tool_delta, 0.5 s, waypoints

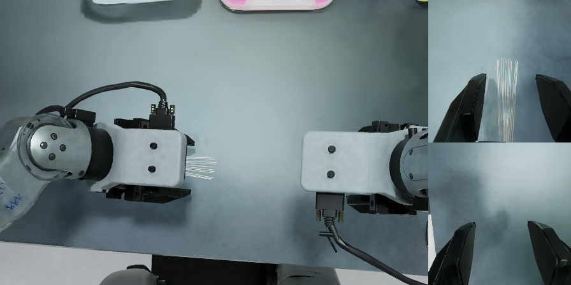R 145 635 30, -24 97 1, 8 1 100, 45. L -22 687 36, 72 69 -7, -9 -1 -100, 45. Camera 717, 1 100 9, 100 -1 0

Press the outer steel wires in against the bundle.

R500501501500500500501 L488497482500488500501
